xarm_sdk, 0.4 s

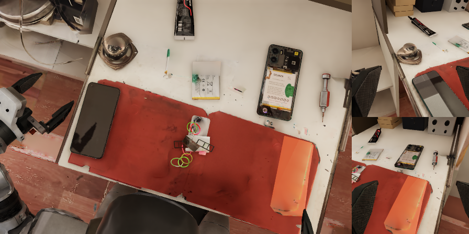R 164 -273 149, 89 40 -24, 39 -92 -6, 82. L 229 271 132, 87 -39 -29, -39 -92 7, 82. Camera 101 -11 932, 18 6 -98, 30 -95 0
right.set_servo_cartesian([163.7, -272.8, 149.3, -166.3, -75.6, 9.9])
right.set_gripper_position(850)
left.set_servo_cartesian([228.9, 271.2, 132.3, 166.2, -72.4, -9.8])
left.set_gripper_position(850)

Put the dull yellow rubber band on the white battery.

right.set_servo_cartesian([170.4, -252.4, 147.1, -167.5, -72.4, 23.7])
left.set_servo_cartesian([227.3, 265.3, 127.1, 168.6, -66.5, -23.8])
left.set_gripper_position(409)
